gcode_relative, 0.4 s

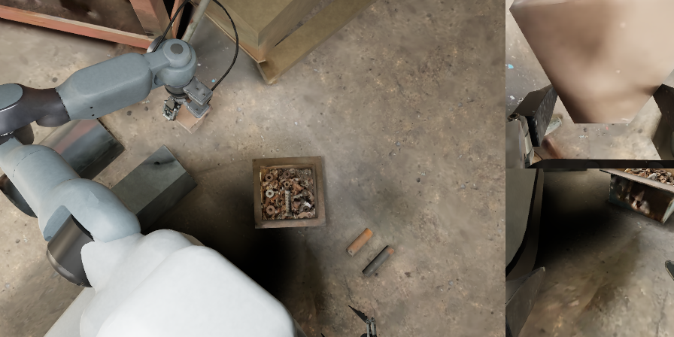R 134 -258 140, 13 86 -50, 99 -14 2, 100. L 318 406 180, -8 4 -100, -100 0 8, 78. Camera 130 13 1455, 14 11 -98, 63 -78 0

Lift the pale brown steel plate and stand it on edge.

T1 G91 G1 X0.0 Y0.0 Z0.0 A0.0 B0.0 C0.0 S101.3
T2 G91 G1 X-1.5 Y-45.9 Z8.4 A-5.3 B0.2 C-0.3 S36.2
